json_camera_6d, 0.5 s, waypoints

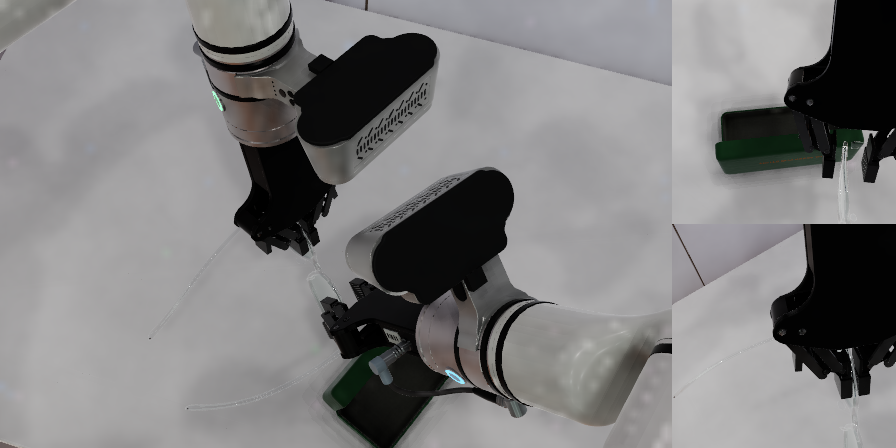R 10 60 645, -46 -5 89, 78 -49 38, 22. L -26 11 648, 13 59 80, -71 61 -34, 4. Camera 785, 0 -41 -91
{"right": {"position": [0.010, 0.060, 0.645], "rotation": [-0.414, -0.870, -0.269, 0.784, -0.491, 0.380], "gripper": 0.022}, "left": {"position": [-0.026, 0.011, 0.648], "rotation": [0.689, 0.524, -0.501, -0.714, 0.611, -0.342], "gripper": 0.004}}

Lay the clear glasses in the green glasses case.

{"right": {"position": [0.000, 0.060, 0.663], "rotation": [-0.407, -0.872, -0.272, 0.786, -0.486, 0.382], "gripper": 0.022}, "left": {"position": [-0.026, 0.011, 0.648], "rotation": [0.688, 0.525, -0.501, -0.714, 0.611, -0.341], "gripper": 0.000}}
